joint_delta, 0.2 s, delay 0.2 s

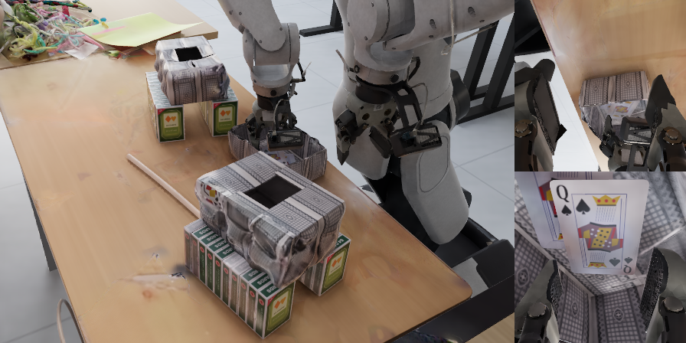R joints 15 -83 -51 -114 24 28 36, 193 -77 31, -11 -4 -99, 90 -44 -8, 61. L joints 143 35 -129 -141 -160 18 54, 205 193 175, -6 -6 -100, 98 -17 -5, 61. Camera 745 679 630, -46 -67 -58, -84 53 5

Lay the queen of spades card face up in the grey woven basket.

R611537563426546493566499 L500500500500500500500499
